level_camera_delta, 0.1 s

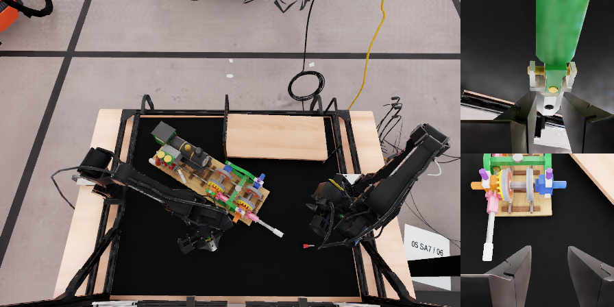R 240 826 216, -53 77 35, 54 -2 84, 28. L -68 976 101, 26 85 -46, 87 0 49, 17. Camera 1043, -1 91 41, 100 1 0

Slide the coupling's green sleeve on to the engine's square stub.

R500500500500500500499 L493500503500500500485
